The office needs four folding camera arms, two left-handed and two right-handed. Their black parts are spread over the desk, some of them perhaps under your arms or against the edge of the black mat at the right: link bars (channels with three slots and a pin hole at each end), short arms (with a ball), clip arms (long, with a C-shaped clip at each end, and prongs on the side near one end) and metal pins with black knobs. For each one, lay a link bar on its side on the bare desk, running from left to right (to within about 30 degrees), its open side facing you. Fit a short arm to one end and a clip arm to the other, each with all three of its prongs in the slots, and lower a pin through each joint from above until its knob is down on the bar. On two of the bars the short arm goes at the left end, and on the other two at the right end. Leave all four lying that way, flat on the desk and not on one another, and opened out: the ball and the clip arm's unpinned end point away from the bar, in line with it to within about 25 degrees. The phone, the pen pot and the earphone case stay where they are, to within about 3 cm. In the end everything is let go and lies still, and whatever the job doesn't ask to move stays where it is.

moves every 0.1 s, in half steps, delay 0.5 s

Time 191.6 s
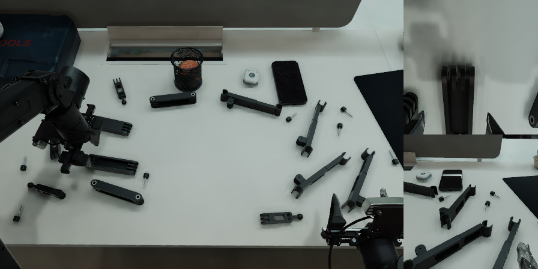C559 R576649307503518598600498498088 L432669340500600500518500598049

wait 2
L498506504498500490493
L496512506495500482493
L498530508495500474489
L502546508495502470491
L508550506497504478495
L510548504500504490500
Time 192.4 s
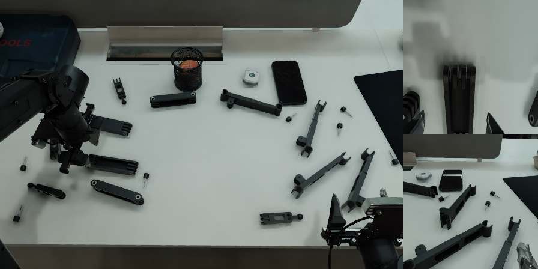C559 R576649307503518598600498498088 L432668340501600500518500598046

L510530502
L508520502
L508520504500502496465
L508518504500502496465
L510516504500502496479
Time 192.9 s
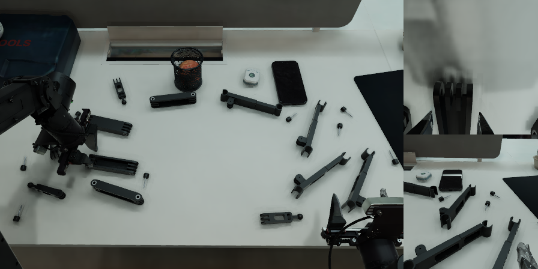C559 R576649307503518598600498498088 L431676341515599496517501599035

L508516490494502496500
L505516488494502498500
L506516490494502498500
L505516488494502498500
L505516488494502498500
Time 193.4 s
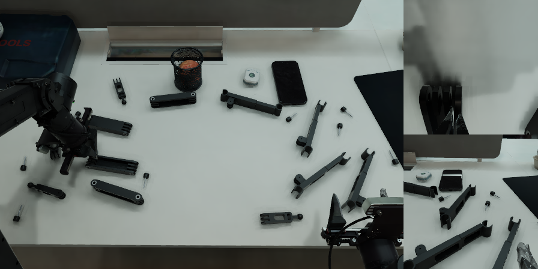C559 R576649307503518598600498498088 L431676343516599500517497598000

L505516488494502498500
L505514488494502498500
L505516488494502498500
L506516490494502498500
L506514490494502498500
L505514488494502498500
L506514490494502498500
L506516490494502498500
L506514490
L506514490494502498500
L506516490
L506516490
L506514490
L505514488
L506502490
L506488490
L509468488500524496514
L512448493506544494507
L516444499518578491506
L522452497522604491500
L524462495524616491508
L524466497526620489507
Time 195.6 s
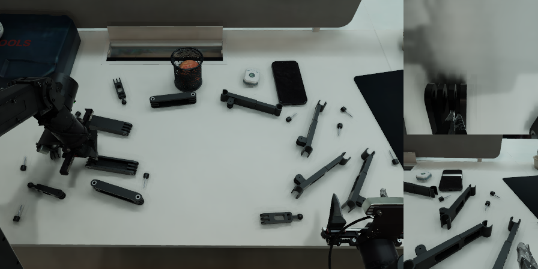C559 R576649307503518598600498498088 L432675341516599496522501598004

L524470499528620489510
L524472499530620489507
L526476499532620489510
L526480499531620487507
L526486501533620486510
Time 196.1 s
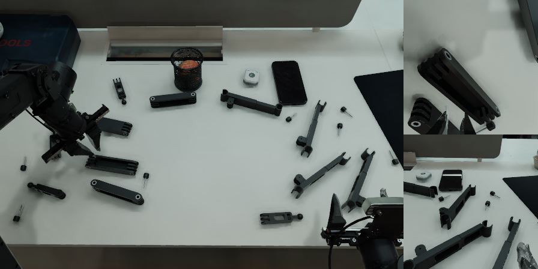C559 R576649307503518598600498498088 L436665340520598495582486555014

L526490501533620486507
L526496501535620486505
L528498501537620484500
L528506501537620484500
L528510501537618484500
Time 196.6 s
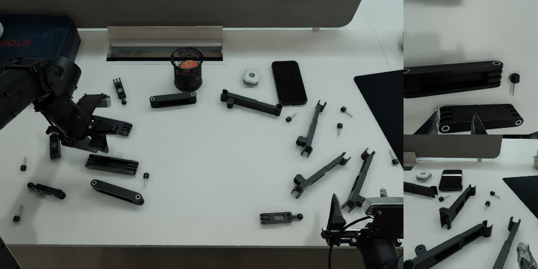C559 R576649307503518598600498498088 L441662338525597494590475464030

L524512503533602484500
L522514503529586485500
L516508503518550489500
L512500503510522492500
L508496504504506494500
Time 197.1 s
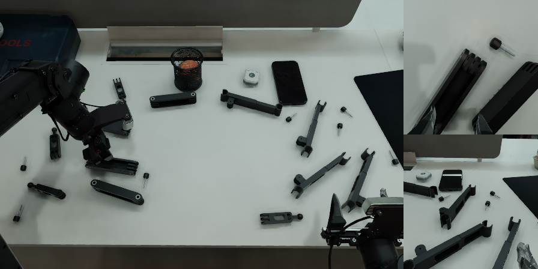C559 R576649307503518598600498498088 L446664337529595493520487403034

L506496504502502494500
L506496504
L506496504
L504496504
L504498502
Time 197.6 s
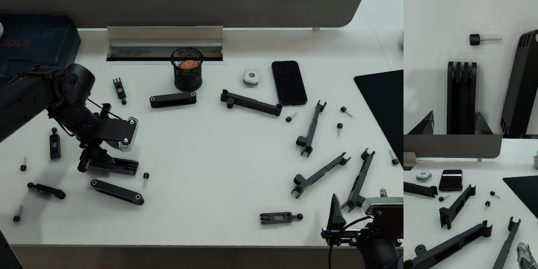C559 R576649307503518598600498498088 L447666337531595493483498402034

L502498502
hold
hold
L502500498501500514507
L506502496503500526507
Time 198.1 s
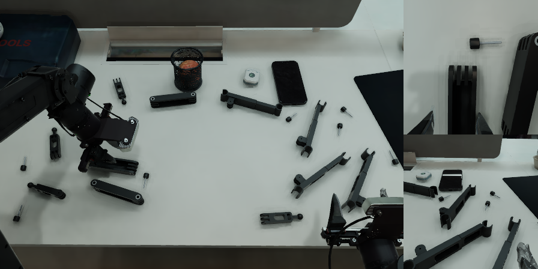C559 R576649307503518598600498498088 L448666337533594493482499402034

L508506492508498546511
L508508492515496557509
L502506496512496544505
L492504500507494524500
L486502505505494512500
L492500502502496506500
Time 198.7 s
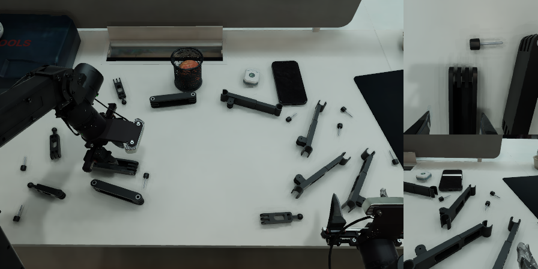C559 R576649307503518598600498498088 L450666337520598495480499402043

L494500500
L494500500
L494500500
L496502500
hold
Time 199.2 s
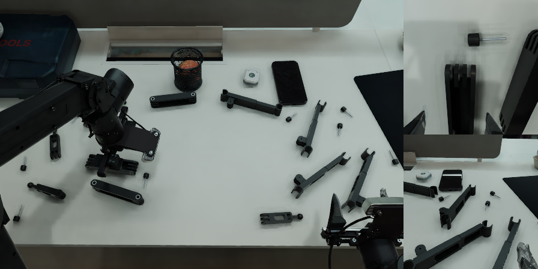C559 R576649307503518598600498498088 L451667336502600500482500402048

hold
hold
hold
L500510500
L500522500
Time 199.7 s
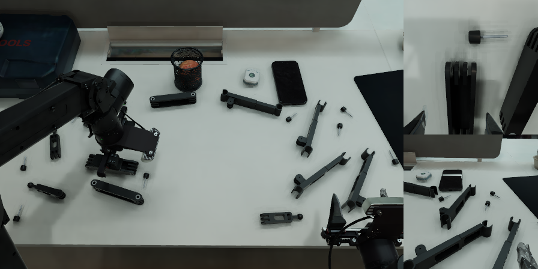C559 R576649307503518598600498498088 L450667336500600500482500402048

L502542500
L502556502
L502554502
L502546504
L502528504
L502516504
L502506502500500500460
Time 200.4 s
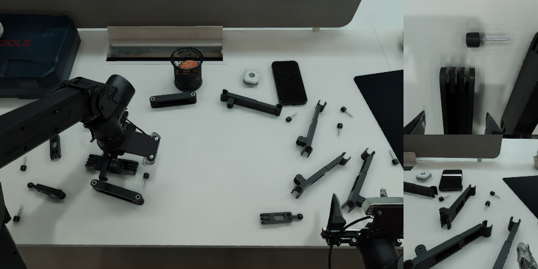C559 R576649307503518598600498498088 L450674335500600500482500402048

L500504500498500500460
L500502500498500500467
L500502500498500500468
L500502500498500500468
L500502500500500500468
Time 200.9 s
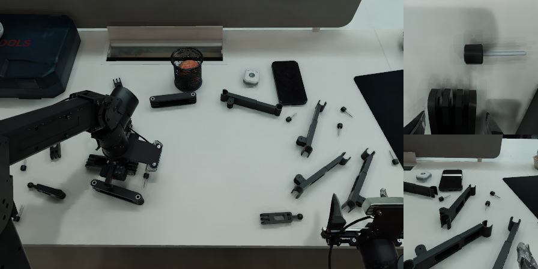C559 R576649307503518598600498498088 L451680336500600501482501402034

hold
hold
hold
hold
hold
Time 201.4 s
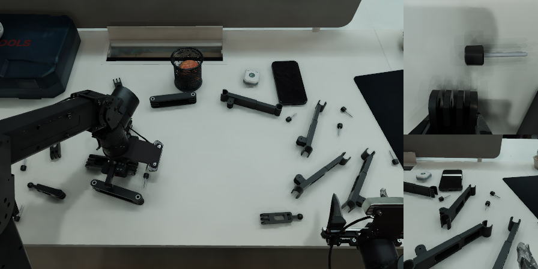C559 R576649307503518598600498498088 L451680336500600500482500402033

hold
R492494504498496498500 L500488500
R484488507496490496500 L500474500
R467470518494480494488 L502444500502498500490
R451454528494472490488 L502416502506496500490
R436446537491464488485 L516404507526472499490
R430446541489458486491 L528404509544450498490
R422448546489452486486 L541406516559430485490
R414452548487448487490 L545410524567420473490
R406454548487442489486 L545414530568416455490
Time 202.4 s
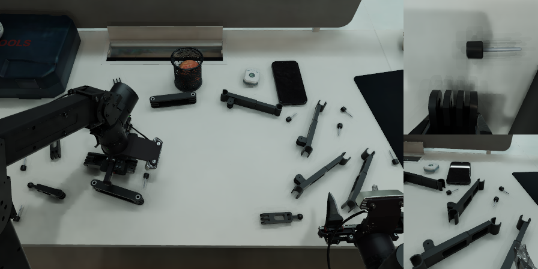C559 R570648310493526596600495509078 L451673336501600502483502401033

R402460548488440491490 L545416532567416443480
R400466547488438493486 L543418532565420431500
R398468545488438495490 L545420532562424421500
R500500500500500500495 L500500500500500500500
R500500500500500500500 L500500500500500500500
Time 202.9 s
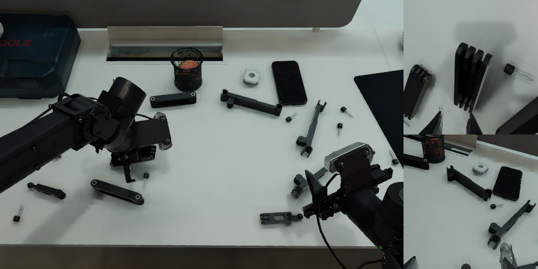C559 R552638321461541583588489546057 L461653339502589545534542416001

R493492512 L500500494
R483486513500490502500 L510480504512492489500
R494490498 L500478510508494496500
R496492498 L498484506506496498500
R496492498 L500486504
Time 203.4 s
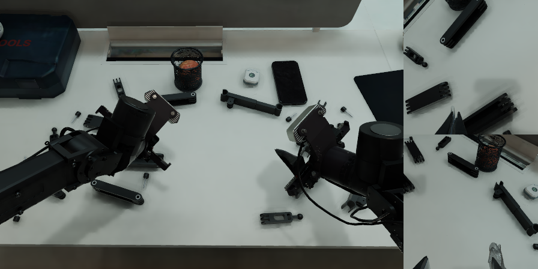C559 R540635328444548568573491567043 L466648341505575566569546444000

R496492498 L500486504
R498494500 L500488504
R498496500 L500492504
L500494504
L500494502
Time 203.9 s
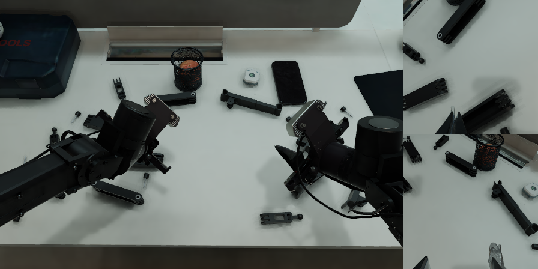C559 R538634330442548565571492570043 L467647341506572569572544447000

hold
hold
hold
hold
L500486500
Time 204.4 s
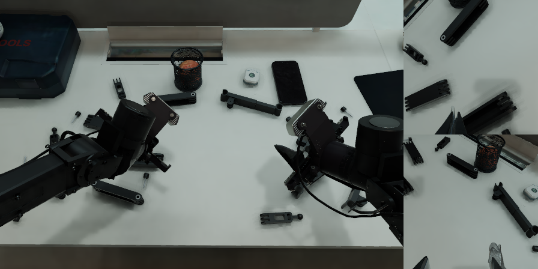C559 R537633330441548565571492570043 L467645341506571570573545448000

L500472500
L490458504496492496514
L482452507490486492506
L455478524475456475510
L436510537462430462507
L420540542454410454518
